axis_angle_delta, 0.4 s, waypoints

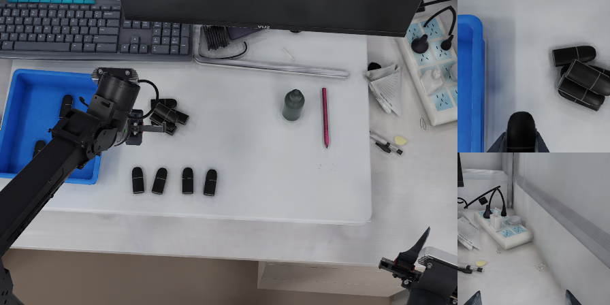R 233 -374 112, 94 -31 -11, -30 -95 11, 57. L 398 195 83, 45 2 -89, 4 -100 0, 20. Camera -1 -39 1110, 33 3 -94, 10 -99 0

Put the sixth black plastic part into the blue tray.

right rotation: 0.98 -0.04 0.18 0.1; gripper: 5.6
left position: 3.2 8.0 -0.3; rotation: -0.09 -0.73 -0.68 1.3; gripper: 0.8
